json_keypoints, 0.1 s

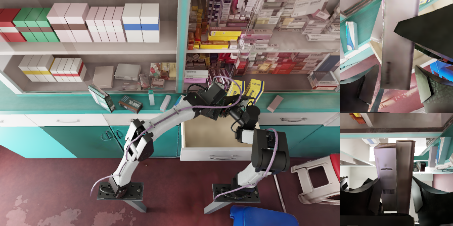R 392 -178 405, 81 58 1, 0 2 -100, 55. L 342 -135 394, 59 -31 -74, -47 -88 -2, 73. Camera -165 26 1185, 53 2 -85, 2 -100 -1
{"right": {"points": [294.7, -247.9, 403.8, 392.5, -179.1, 442.6, 392.2, -177.3, 367.4]}, "left": {"points": [270.5, -97.8, 482.7, 319.8, -175.8, 392.8, 364.0, -93.6, 394.3]}}

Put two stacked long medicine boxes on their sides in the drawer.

{"right": {"points": [295.2, -248.3, 402.0, 393.4, -179.1, 435.7, 392.7, -178.5, 367.1]}, "left": {"points": [268.3, -97.0, 488.8, 317.8, -176.4, 400.3, 362.7, -94.4, 401.2]}}
